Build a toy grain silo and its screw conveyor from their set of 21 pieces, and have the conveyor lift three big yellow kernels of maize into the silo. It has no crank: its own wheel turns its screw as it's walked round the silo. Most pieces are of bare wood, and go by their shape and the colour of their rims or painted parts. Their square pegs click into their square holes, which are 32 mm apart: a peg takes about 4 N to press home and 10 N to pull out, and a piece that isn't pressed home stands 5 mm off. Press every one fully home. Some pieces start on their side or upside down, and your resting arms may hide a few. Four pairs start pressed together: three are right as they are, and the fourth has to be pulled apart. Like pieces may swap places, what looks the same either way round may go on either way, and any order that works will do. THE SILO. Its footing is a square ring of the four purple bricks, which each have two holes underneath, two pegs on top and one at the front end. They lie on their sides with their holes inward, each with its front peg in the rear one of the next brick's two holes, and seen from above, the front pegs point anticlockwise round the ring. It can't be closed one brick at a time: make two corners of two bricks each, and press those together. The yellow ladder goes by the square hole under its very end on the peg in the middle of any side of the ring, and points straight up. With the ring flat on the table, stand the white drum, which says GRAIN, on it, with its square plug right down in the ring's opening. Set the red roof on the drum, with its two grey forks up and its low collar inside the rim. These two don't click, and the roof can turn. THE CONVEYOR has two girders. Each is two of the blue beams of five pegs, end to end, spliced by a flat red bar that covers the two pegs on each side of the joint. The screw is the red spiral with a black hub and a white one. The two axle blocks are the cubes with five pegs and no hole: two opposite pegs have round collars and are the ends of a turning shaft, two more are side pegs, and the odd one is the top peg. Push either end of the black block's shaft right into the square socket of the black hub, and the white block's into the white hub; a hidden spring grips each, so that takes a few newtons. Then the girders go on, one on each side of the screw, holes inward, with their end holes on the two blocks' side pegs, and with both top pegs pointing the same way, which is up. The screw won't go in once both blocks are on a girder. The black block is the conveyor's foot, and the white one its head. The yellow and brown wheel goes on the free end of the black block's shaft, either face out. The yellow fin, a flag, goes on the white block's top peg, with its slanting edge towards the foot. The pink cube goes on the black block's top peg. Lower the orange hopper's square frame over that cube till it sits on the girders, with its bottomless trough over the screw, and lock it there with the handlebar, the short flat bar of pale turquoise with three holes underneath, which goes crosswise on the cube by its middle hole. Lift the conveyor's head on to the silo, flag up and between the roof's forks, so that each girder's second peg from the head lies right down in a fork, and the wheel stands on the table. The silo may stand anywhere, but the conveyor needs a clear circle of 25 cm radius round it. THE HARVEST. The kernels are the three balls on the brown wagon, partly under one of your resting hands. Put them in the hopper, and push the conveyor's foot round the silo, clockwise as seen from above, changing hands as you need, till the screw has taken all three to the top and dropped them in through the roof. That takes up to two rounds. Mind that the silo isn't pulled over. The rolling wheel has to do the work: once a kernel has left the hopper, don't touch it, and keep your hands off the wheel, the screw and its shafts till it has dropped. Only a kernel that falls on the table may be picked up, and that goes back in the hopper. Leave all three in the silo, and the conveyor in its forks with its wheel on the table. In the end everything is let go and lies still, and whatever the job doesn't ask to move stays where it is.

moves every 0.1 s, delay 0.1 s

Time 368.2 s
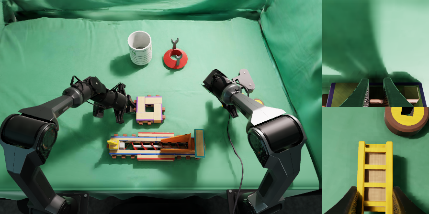C568 R567709340545588511529497404031 L477715331550587499498502600013

R443487482490501538490
R439490483491500539490
R436488484492499540490
R435484487494499541490
R435481489495499541490
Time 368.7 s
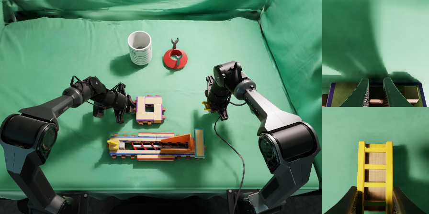C568 R544705331498600495527496404031 L477715331550587499498502600013

R437479491496500541490
R439479492496501541490
R444478497497505541490
R449479502498507541490
R458486511498512539490
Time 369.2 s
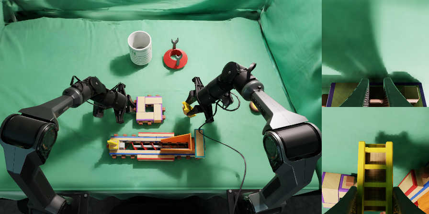C568 R518696326441580487524501403031 L477715331550587499498502600013

R465492519498516537490
R476506520498515528490
R484518518499512520490
R489521512500507511490
R491519508501504506490
